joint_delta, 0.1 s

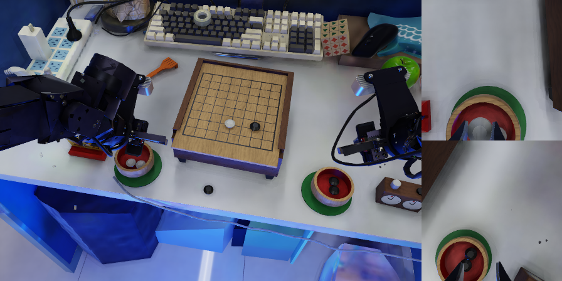R joints 6 98 77 -36 -9 -15, 435 -233 136, 50 20 -84, 39 -92 1, 23. L joints -22 107 75 -28 -8 -11, 433 166 76, 48 -6 -87, -13 -99 0, 17. Camera 75 -28 605, 57 8 -82, 13 -99 0

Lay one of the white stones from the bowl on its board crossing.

R499502501500499500499 L478509572443538570483
